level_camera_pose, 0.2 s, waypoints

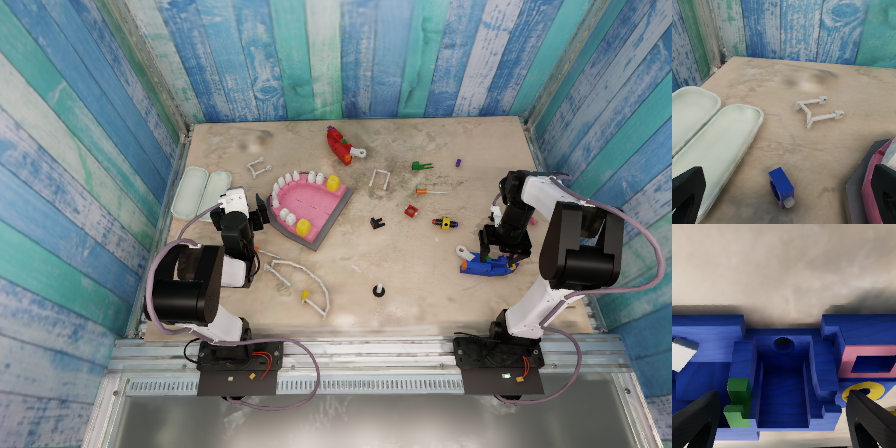R 395 882 401, -3 96 -28, 99 -1 -15, 67. L -272 817 547, -21 23 95, 98 0 21, 91. Camera 924, -2 86 50, 100 2 0
R599721350497596472599499485067 L432704387479523595598500521091

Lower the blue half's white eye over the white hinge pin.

R599721351497596474599499485068
